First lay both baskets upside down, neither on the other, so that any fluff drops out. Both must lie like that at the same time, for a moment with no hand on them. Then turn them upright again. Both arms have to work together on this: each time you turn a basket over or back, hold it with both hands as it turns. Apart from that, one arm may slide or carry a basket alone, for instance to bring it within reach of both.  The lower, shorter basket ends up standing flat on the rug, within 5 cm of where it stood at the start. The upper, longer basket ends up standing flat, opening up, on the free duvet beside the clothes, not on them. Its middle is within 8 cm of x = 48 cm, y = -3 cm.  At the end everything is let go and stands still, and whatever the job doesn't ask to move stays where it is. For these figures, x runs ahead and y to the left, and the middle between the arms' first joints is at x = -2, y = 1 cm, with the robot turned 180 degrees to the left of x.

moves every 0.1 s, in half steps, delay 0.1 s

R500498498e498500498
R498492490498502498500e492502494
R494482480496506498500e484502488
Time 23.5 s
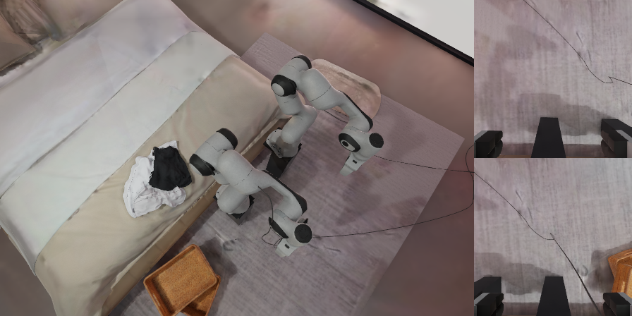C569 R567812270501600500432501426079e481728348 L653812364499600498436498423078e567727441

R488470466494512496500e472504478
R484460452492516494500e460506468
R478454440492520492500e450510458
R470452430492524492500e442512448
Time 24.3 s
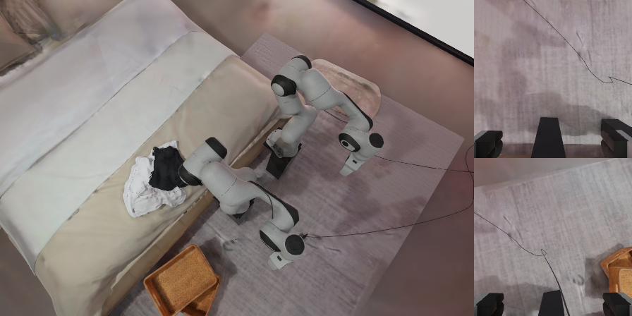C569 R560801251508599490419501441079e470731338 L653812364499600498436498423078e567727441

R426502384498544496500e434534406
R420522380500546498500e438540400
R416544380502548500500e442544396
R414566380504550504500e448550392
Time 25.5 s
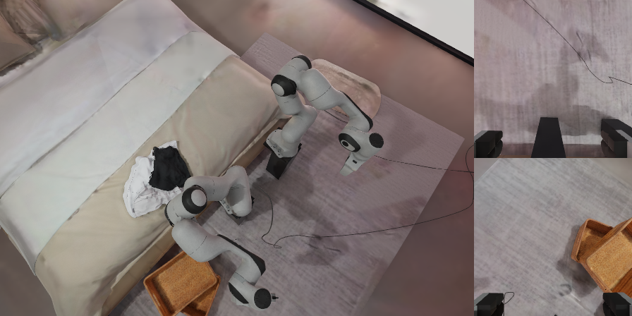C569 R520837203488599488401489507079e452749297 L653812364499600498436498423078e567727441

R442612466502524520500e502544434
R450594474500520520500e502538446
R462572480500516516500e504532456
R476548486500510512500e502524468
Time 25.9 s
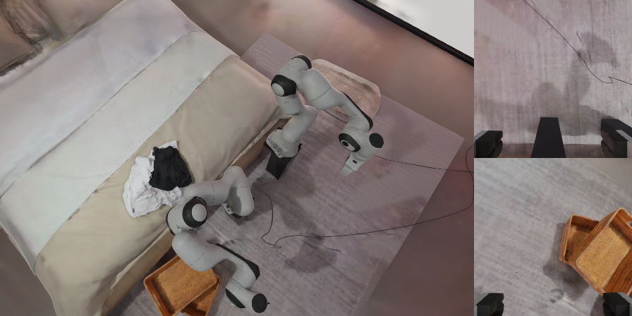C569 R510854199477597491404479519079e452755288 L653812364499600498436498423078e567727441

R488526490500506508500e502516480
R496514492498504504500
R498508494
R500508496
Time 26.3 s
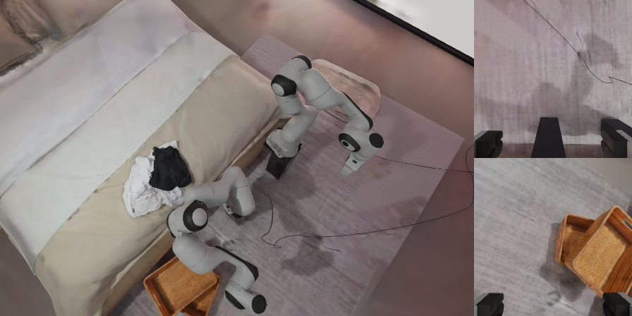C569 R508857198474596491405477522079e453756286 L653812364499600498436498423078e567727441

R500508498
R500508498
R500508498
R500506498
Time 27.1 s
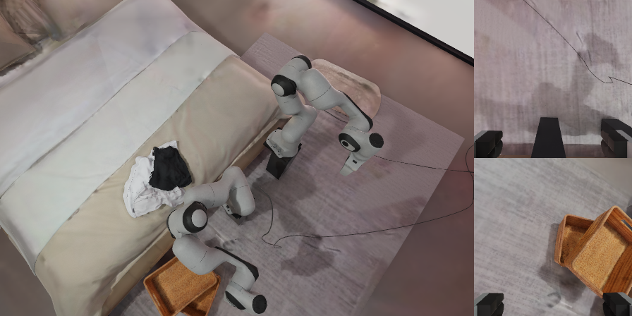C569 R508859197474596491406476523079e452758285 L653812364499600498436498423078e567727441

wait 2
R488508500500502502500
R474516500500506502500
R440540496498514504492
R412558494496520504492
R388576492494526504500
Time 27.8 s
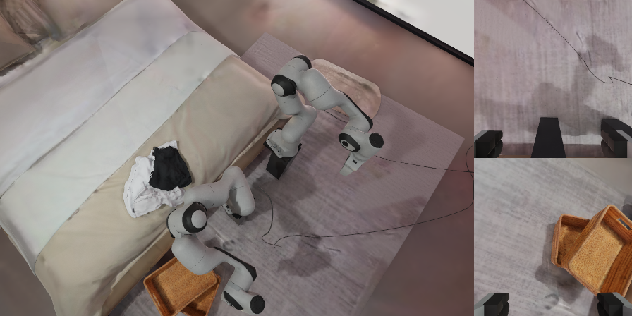C569 R503862197471595492407474527068e452759285 L653812364499600498436498423078e567727441

R378586490492528502500
R368594488490532500500
R364596486490534500500
R360598484488534498500
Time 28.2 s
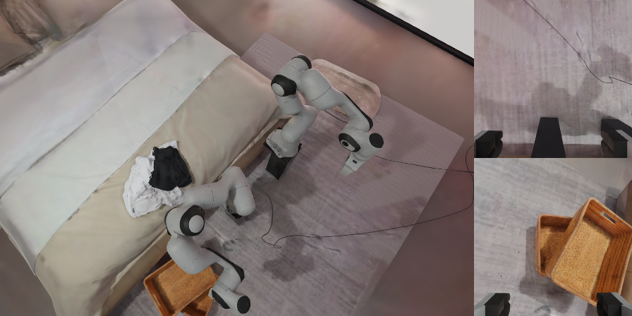C569 R483875196464593494414469541069e448764285 L653812364499600498436498423078e567727441

R360600482488534498500
R360600480488534498500
R360602480488536500500
R364598476486534500500
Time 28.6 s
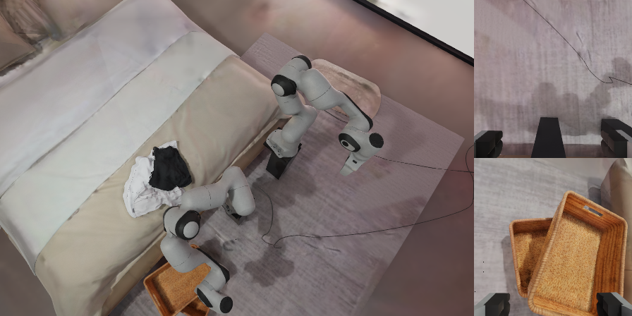C569 R460890195459591498424468557069e443773285 L653812364499600498436498423078e567727441

R368596474486534500500
R378590472486532500500
R384586470488530500500
R412568472488522498500
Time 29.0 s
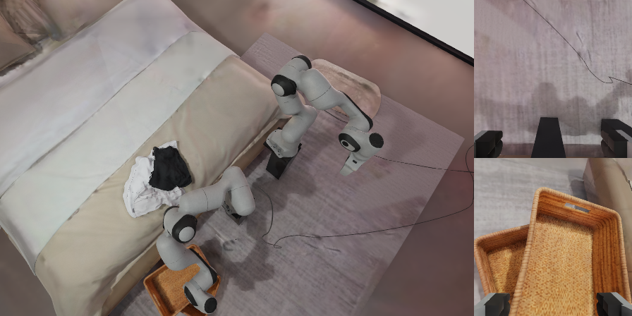C569 R438904194456590501437468570069e439784284 L653812364499600498436498423078e567727441

R436550472490516498500
R466526474492510498500
R484510476492504498500
R494498480492502498500
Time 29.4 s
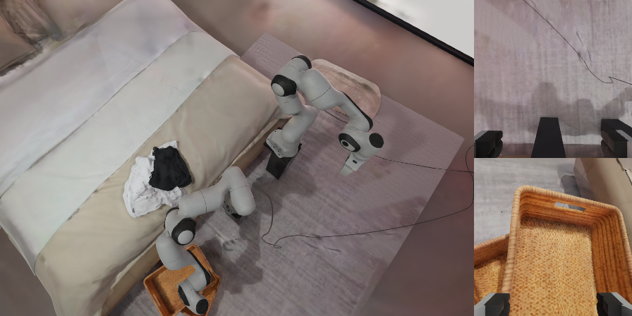C569 R429913193456590504443469576069e438793283 L653812364499600498436498423078e567727441

R496494484494500498500
R496492488494500498500
R496492490494500498500
R496494492
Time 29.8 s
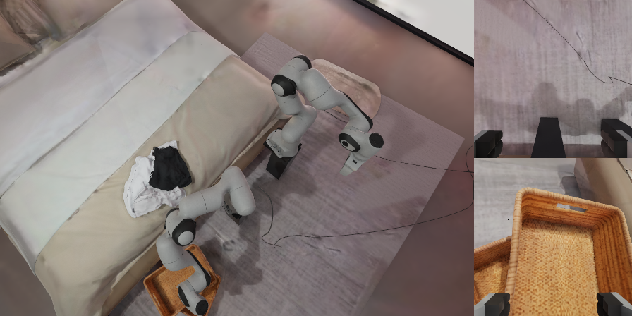C569 R429913192456590503443470577069e438794283 L653812364499600498436498423078e567727441

R498494496
R498496500
hold
R498496502
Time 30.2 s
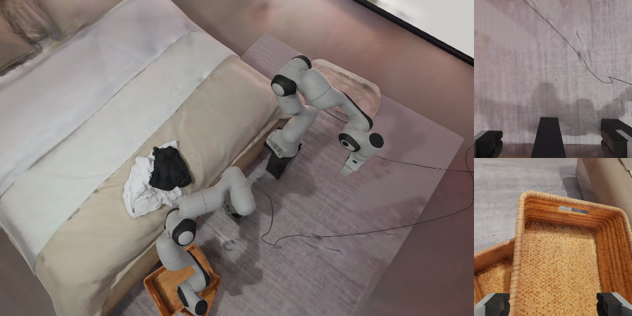C569 R428913190457590501443472577069e438794283 L653812364499600498436498423078e567727441

R498496502
R498496502
R498496502
R498496502
R500496504
R500498504
R502498504
R502500504
R502500504
R502500504
R502498502
R502498502
hold
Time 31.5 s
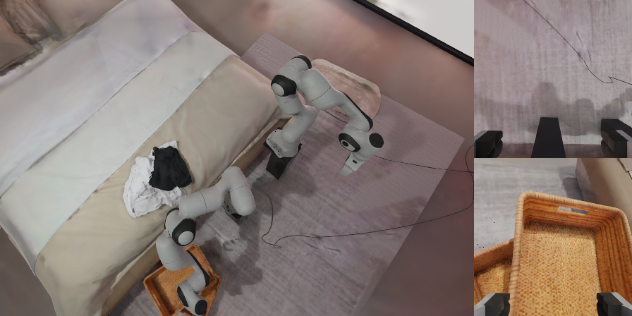C569 R428912191456590501443472577069e438793283 L653812364499600498436498423078e567727441

hold
hold
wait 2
R504512494500500492500
R508524490500502484500
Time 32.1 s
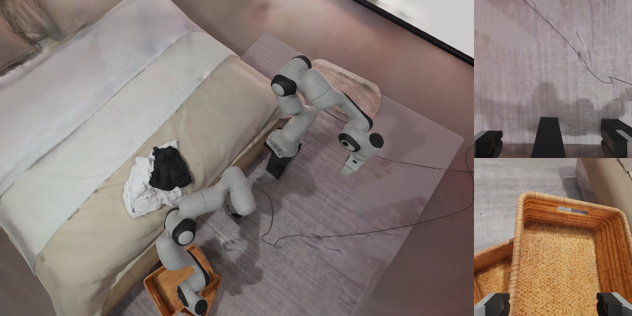C569 R428912191456590501443472577069e438793283 L653812364499600498436498423078e567727441

R518552480500504466500
R524580470500504450500
R526604460500504438500
R526620452498504432500
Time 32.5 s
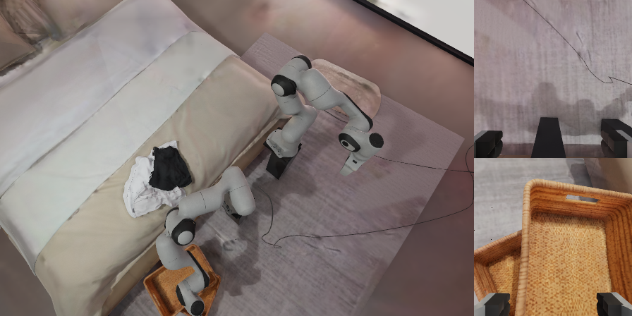C569 R431916190469595501441480579069e438797283 L653812364499600498436498423078e567727441

R522626456498504442500
R516628464498502454500e534634474
R512622474498502470500e544608464
R506614478498500484500
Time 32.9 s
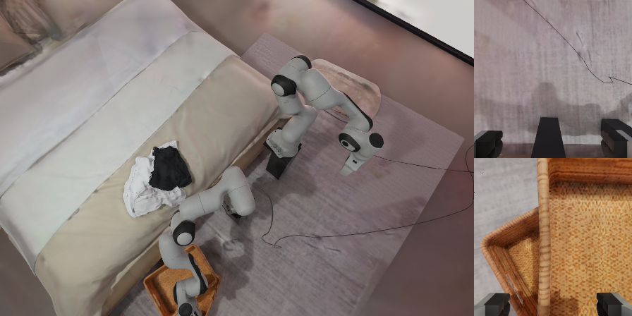C569 R434930186495600501440496580069e438813283 L653812364499600498436498423078e567727441

R504590480500498494486
R504572482502496496486
R502550486e536534466
R500536490502498496507e528522472
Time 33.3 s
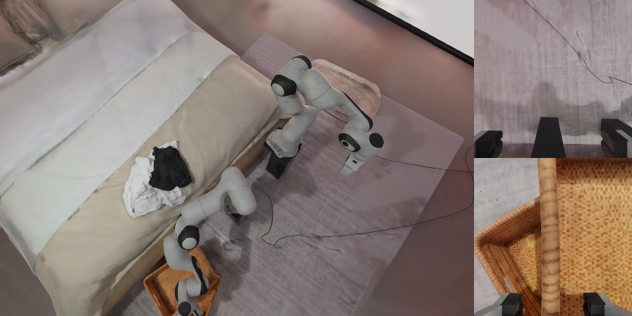C569 R435940185499600500441499580051e442821280 L653812364499600498436498423078e567727441

R498526492
R498518494
R500516494
R500516496
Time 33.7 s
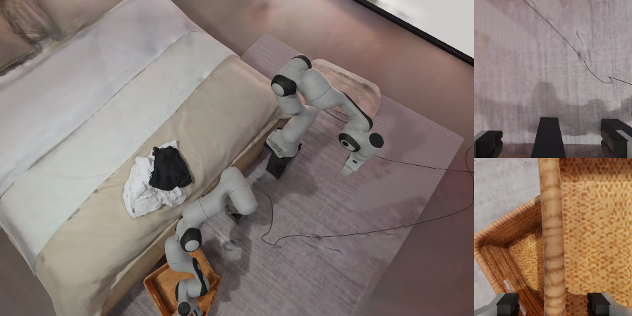C569 R435943184500600500441500581054e444822278 L653812364499600498436498423078e567727441

R502516498502496500460
R504514498500496500460
R504510498500498498462
R502508500500500498484
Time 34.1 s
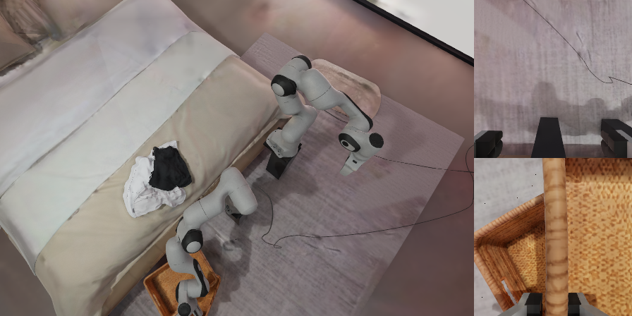C569 R435943183499600501440499580013e445822276 L653812364499600498436498423078e567727441

R500508502500500498492
R500508502500500498492
R500508502500500498492
R500508502
R500508502
R500508502
R500508502
R500508502
R500508502
R500508502
R500508502
R498502502504500502492
R498498500508500504492
R494482496518500512492
R492466492528500520492e536462448
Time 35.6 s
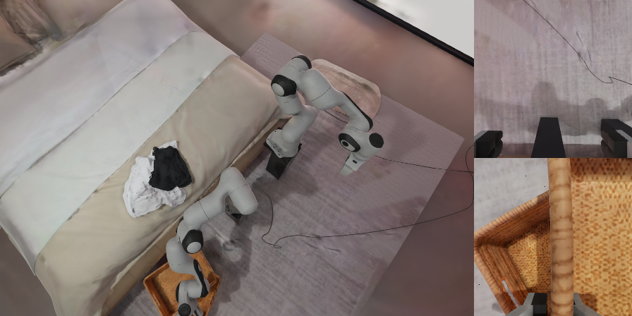C569 R435944183499600502440498580009e446822275 L653812364499600498436498423078e567727441

R492432490528500522492e532432446
R494400488526500524493
R514356498520500520492
R532324516516502518491
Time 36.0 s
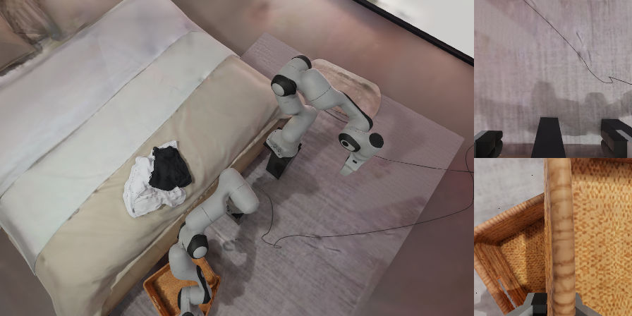C569 R436939181493599512439486578010e450817270 L653812364499600498436498423078e567727441

R566310540514504514490
R594304564514504510489
R612306580512504508489
R616310592512502510490
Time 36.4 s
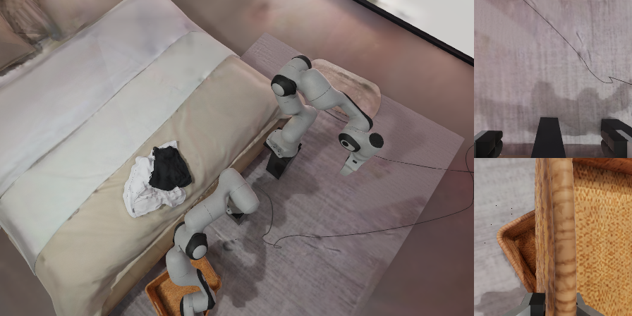C569 R446918178490599513439484578012e450800268 L653812364499600498436498423078e567727441

R590344590512502510490
R562376584512502512490
R528416572510504512490
R504444560508504512490
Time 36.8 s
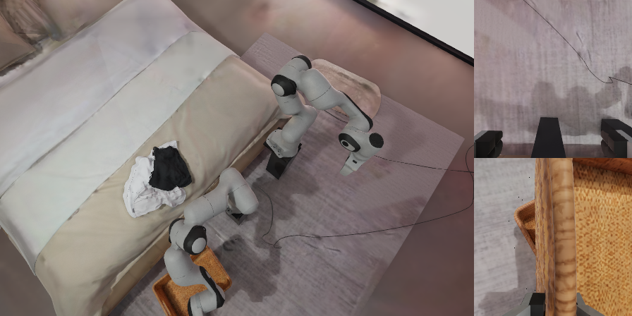C569 R461900183491598515439482577012e449782272 L653812364499600498436498423078e567727441

R494460550506504510490
R490466542506504510490
R492466534506504510490
R494466530504504510490
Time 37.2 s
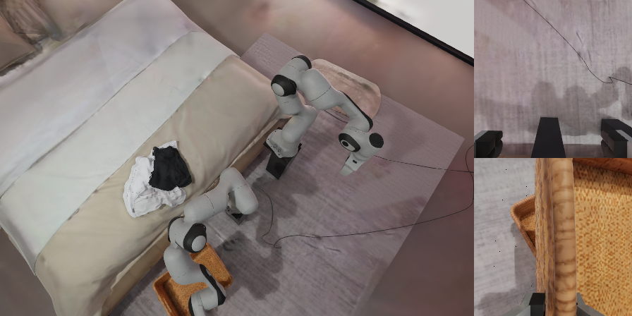C569 R462898186490598516439481577012e449779273 L653812364499600498436498423078e567727441

R496466526504502510490
R498474520504500508490
R500484514502498506490
R500496506
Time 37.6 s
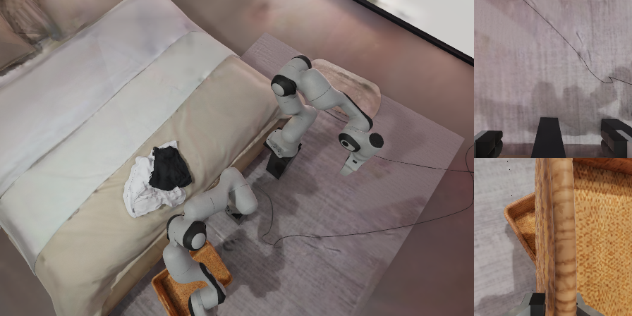C569 R461894189487597518442478578012e449775275 L653812364499600498436498423078e567727441

R500504500
R500508496
R498508496
R498508494
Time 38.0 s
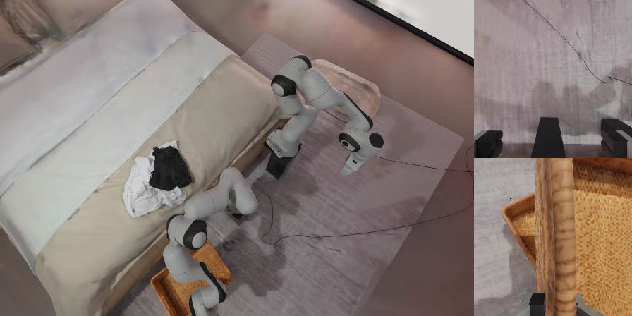C569 R461893190485597519441476577012e450773276 L653812364499600498436498423078e567727441

R500508494
R496494498 L508502508504496500500
R492482500500502498490 L518506514510492498500
R482448510500504498490 L542512536522484498488
R472418518 L564518554534476496488
R456370536500506498490 L592526578552464498500
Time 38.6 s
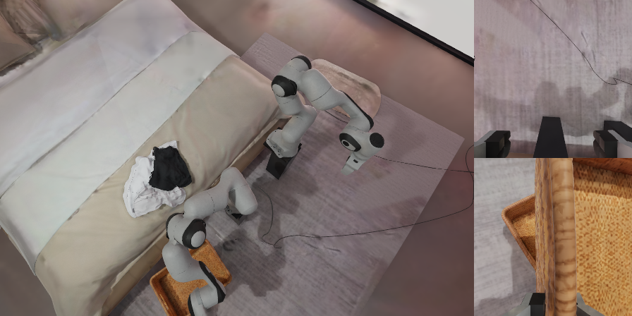C569 R459891190486597518442477578012e449772278 L656813367500600502439502420064e567727438

R446330550502508498490 L614532592566456500500
R440306562504508500490 L632536610576450504500
R438298568504506502490 L642540618584446510500
R440294572504506502490 L642538628586446516500
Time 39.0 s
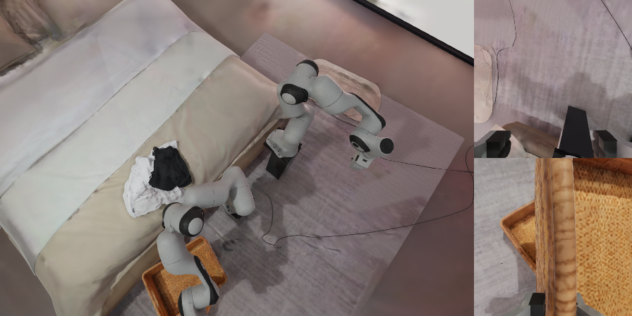C569 R451869194489598518447479582012e448760289 L670817383499595531458528414065e577723426

R440294574504506502490 L640536634586446520500
R440302572504506502490 L632530640580448524500
R438308570504506502490 L624524646574448524500
R426328576 L618520654560450524500
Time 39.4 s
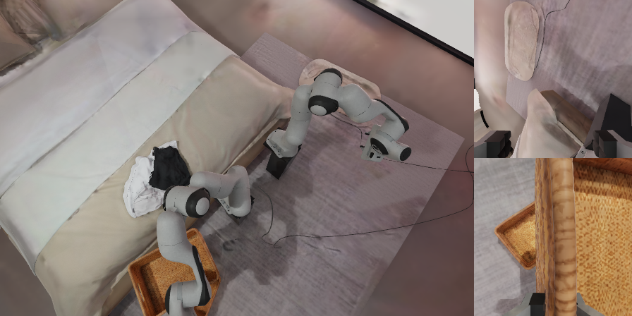C569 R441839203490598519452478585012e455744304 L688820406478574564476559423065e603722414

R414342582502504502490 L616516660552450522500
R394374594e558448576 L606514664538452516500
R380398600500502500490e542462572 L596514666528454512500
R362424612 L572514668518456510500
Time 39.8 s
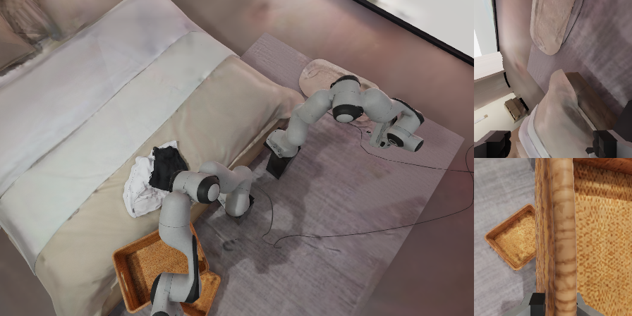C569 R427818216489597521456476586012e463734316 L702823431455556570487574433065e626729411

R350442620 L550512672512458508500
R342448626498500496490 L520514676508458508500
R336448626 L496516678504458506500
R338446618 L472518678502456506500
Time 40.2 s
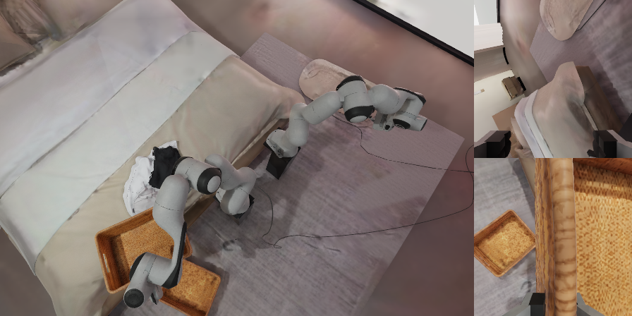C569 R405811236490597522458476587012e465732327 L708825459439551561501577436065e639736416

R340444612 L456522678500454506500
R336446610494496500490e462530544 L448526676498454504500
R330448614494498500490e450540542 L444530676496456502500
R326452614494498500490 L438532672496456500500
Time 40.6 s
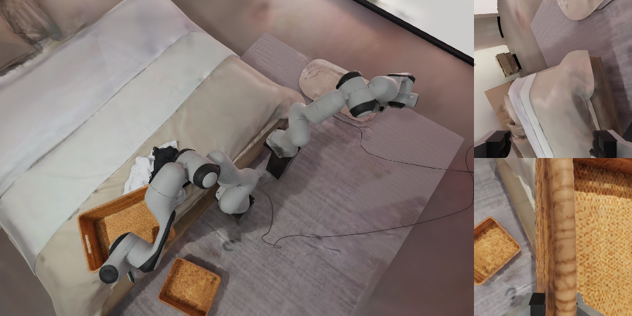C569 R382806256490597524459474588012e463734334 L699827488426549546514579440065e644740425

R326456612492498498490 L432534666496458500500
R332458616492496498490 L420534656496458500500
R336460620494496498490 L410534646496460500500
R360464626494496498490 L400532630498462500500
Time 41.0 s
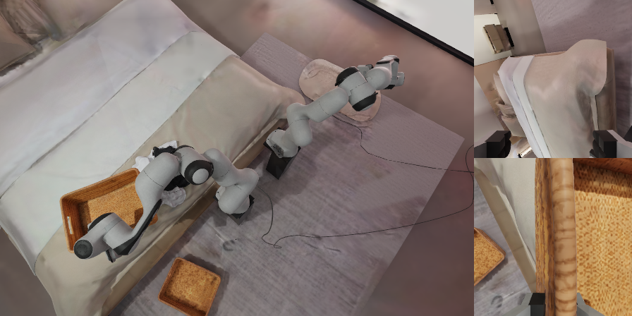C569 R358801277490597523461475588012e457740340 L685830513417549528527578444065e647745436

R384470630 L392528618498464498500
R422478648496496500490 L382528614498464498500
R450484668 L374526612498462498500
R478488684498498502490 L366526614498462498500
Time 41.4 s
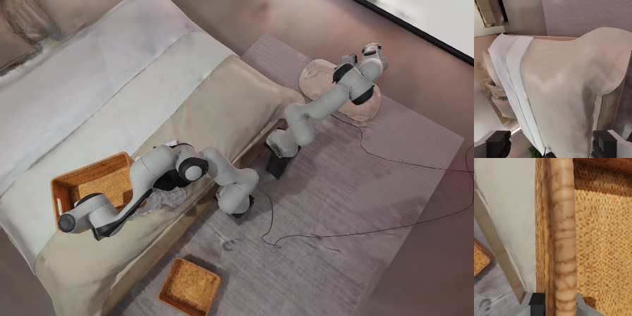C569 R344799299492597522461477589012e453744346 L665834532413548510538579451065e646749446

R496490690 L362528618498462498500
R510492692498496506490 L360526612498462498500
R518494694498494508490 L358524604498462498500
R522494696500494508490 L354520588498464498500
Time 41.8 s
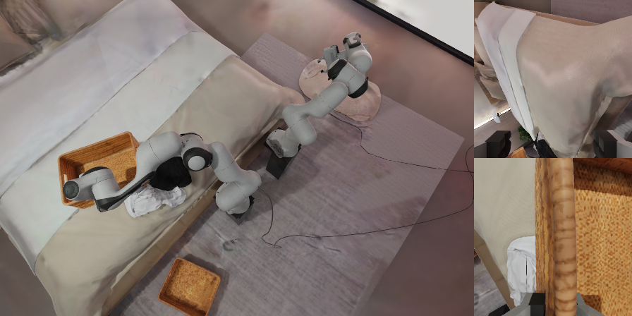C569 R343799330495598521463478590012e460744357 L641836549413548492547578460065e643753458

R524492696500494508490 L350518576498464498500
R530494686500496508490 L344512558498464498500
R536494676502496508490e570492550 L338508546498464498500
R554496670502496508490e582488546 L332504536496466496500
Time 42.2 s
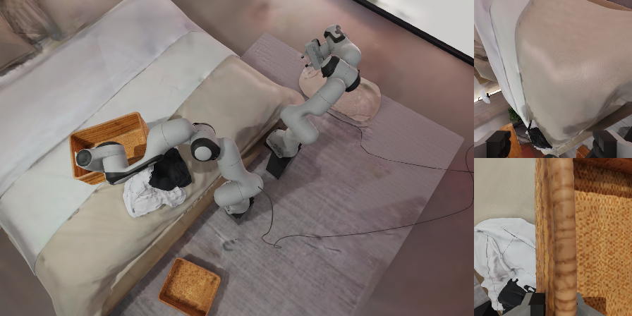C569 R349801361496598520464479591012e470742368 L616837559416548474554578470065e637757468

R568500666502496508490 L330502530494468494500
R584506656500496510490 L328502526486474490500
R598510650502496510490 L326506522480478486500
R610512648502496510490 L326514510472484478500
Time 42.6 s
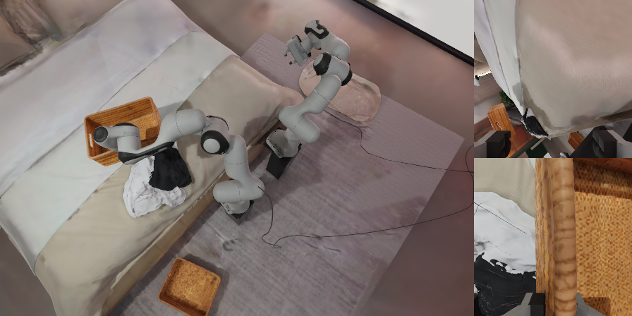C569 R362803388497598520466480592012e483742375 L588836562423548458561576476065e628759476

R618514648504496510490 L326520502464490472500
R618512646504496510490 L326528486458496464500
R616512644504498510490 L326536476454500458500
R616514642504498512490 L326546464452502452500
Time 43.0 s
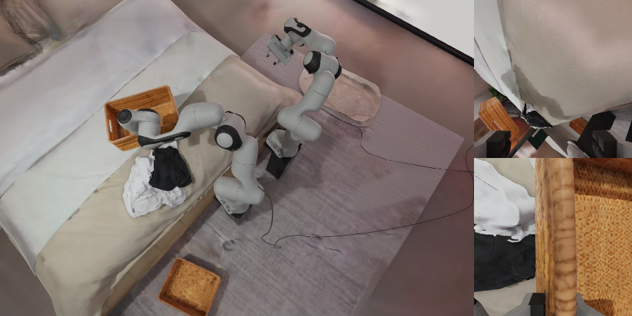C569 R383808411498598520468480593012e500740379 L559837560433549444572562468065e616761484

R616516640504496512490e606522520 L328554456452502448500
R618522628502496514490e610530522 L340562454456504446500
R620526616500494514490 L350566456460504446500
R628538600498494516490 L378562464468504452500
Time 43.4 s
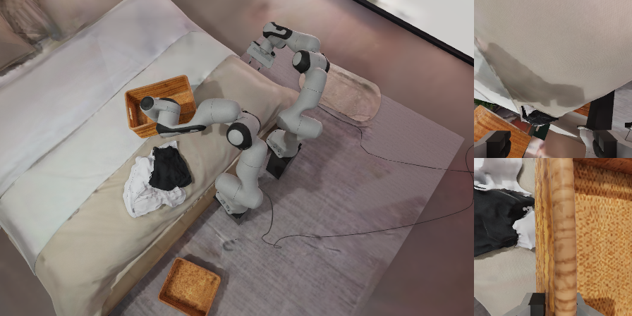C569 R405814433501598522471479593012e515742380 L531843551445549432584533456065e603763489

R638546588500492516490 L402558474474506458500
R646554578500492518490 L436548488482506470500
R652558574502492518490 L462540498486506478500
R648558570502492518490 L486528508492504486500
